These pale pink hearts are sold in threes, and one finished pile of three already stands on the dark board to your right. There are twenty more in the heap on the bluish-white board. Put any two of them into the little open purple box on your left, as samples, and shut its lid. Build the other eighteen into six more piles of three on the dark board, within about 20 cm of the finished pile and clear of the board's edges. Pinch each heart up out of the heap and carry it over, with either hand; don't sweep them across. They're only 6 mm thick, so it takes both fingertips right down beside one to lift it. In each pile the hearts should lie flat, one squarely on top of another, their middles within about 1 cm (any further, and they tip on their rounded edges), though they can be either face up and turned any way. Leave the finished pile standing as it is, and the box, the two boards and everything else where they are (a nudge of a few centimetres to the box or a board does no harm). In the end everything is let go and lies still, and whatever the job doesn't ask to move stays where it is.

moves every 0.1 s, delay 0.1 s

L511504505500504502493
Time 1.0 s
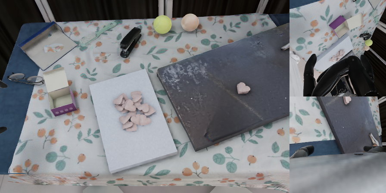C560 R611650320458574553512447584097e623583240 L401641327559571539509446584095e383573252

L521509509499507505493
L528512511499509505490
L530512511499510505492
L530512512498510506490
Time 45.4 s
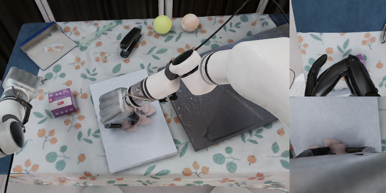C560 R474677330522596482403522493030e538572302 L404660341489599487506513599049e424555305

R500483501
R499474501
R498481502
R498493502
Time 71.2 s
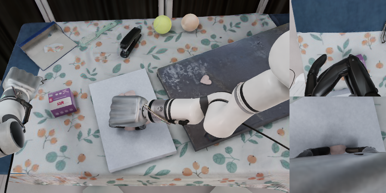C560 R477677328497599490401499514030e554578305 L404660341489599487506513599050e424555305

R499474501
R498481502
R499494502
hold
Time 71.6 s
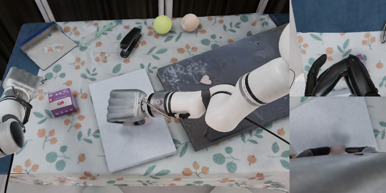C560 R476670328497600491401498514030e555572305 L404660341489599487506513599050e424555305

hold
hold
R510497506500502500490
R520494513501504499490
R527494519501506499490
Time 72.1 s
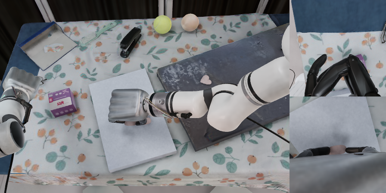C560 R479670329497600491401499515030e557571305 L404660341489599487506513599050e424555305

R527495519500506500490
R528497519500506500490
R528498519501506500490
R528499518501506500490
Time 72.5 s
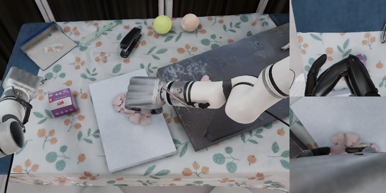C560 R490668337497600491403499524030e564568305 L404660341489599487506513599050e424555305

R529500518501506500490
R529500519501506499490
R529500520500506499490
R528499519501506500490
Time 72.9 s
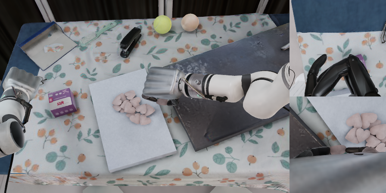C560 R502668344497600492405500532030e570568304 L404660341489599487506513599050e424555305

R529500519501505499490
R528500519500506499490
R529499520502506499490
R529500518501506500490
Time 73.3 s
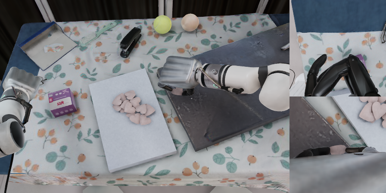C560 R513668351497600493408500540030e575567303 L404660341489599487506513599050e424555305

R529499519501506500490
R529499519501505499490
R529500518501505499490
R518500511501503499490
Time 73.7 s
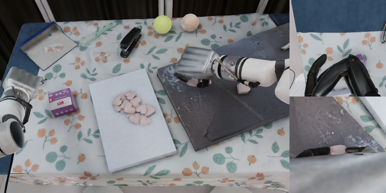C560 R525668358496600493412500548030e579568302 L404660341489599487506513599050e424555305

R514504509
R515506511500501500490
R518508509
R511509505
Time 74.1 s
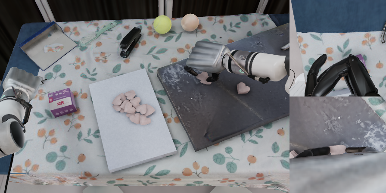C560 R532669363496600494414500551030e580570302 L404660341489599487506513599050e424555305

R507510503
R504510501
R503508501
R502506501
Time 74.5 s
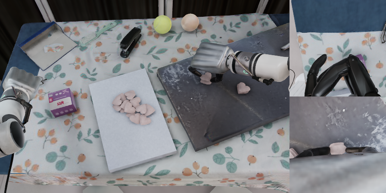C560 R535673365497600494414500550030e580574302 L404660341489599487506513599050e424555305

R502506500
R502508500
R501507500
R500504499500500500514
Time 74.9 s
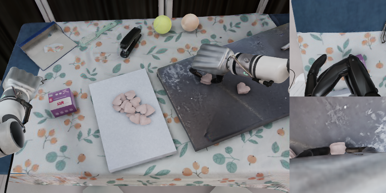C560 R535675365497600494414500550030e580576302 L404660341489599487506513599050e424555305

R500501499500500500507
hold
hold
hold
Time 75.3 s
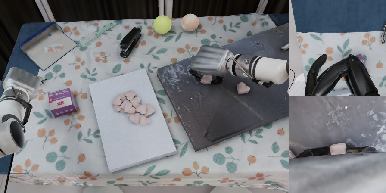C560 R535676365497600494414500550030e580577302 L404660341489599487506513599051e424555305

hold
R500499500500500500522
R500498500500500500522
R500498501500500500512
R500498501500500500505
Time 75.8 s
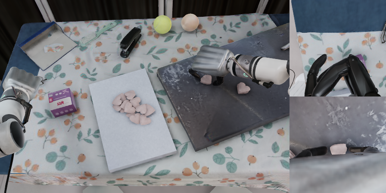C560 R535676365497600494414500550044e580577302 L404660341489599487506513599051e424555305

hold
hold
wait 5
R500491500500501500500
R499481499499503501500
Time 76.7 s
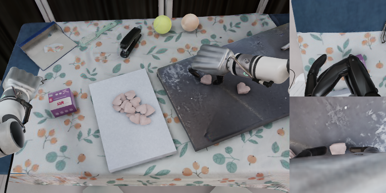C560 R535675365497600493414501550044e580575302 L404660341489599487506513599051e424555305

R488477497497507502500
R479479493495509503500
R471487488494509504500
R471495488494510503500
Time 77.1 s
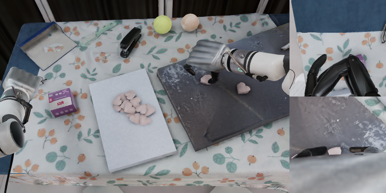C560 R529667362494599489418501558044e579567302 L404660341489599487506513599051e424555305

R468500485493511504496
R467501485493511504500
R466502484493510504500
R467502485494509503500
